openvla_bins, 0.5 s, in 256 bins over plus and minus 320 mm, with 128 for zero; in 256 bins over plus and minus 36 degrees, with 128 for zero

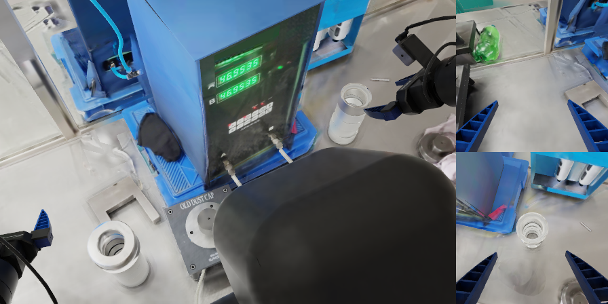R 331 -113 900, -38 2 92, 74 -59 32, 101. L -407 134 820, -18 -44 88, 98 -19 10, 102. Camera 955, 0 -48 -88

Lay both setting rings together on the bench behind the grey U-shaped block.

130 129 125 128 128 128 255 128 128 128 128 128 128 255
